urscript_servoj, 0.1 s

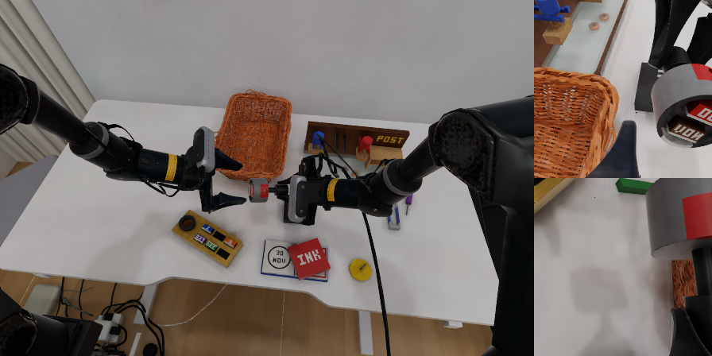R joints 20 129 -50 -54 -46 -32, 349 -38 112, 32 75 -58, 83 8 56, 26. L joints -11 120 -46 75 -53 -16, 330 62 159, 24 -83 -51, -97 -22 -11, 77. Camera -1 -35 681, 55 6 -83, 10 -99 0
servoj([0.3568, 2.2494, -0.8748, -0.9429, -0.8016, -0.5602]) # right
rq_move(189) # right
servoj([-0.1931, 2.0995, -0.8096, 1.3007, -0.9223, -0.2748]) # left
rq_move(57) # left

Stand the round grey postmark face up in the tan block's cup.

servoj([0.3543, 2.2420, -0.8873, -0.9480, -0.8210, -0.5525]) # right
rq_move(221) # right
servoj([-0.1902, 2.1018, -0.8046, 1.2882, -0.9257, -0.2650]) # left
rq_move(56) # left
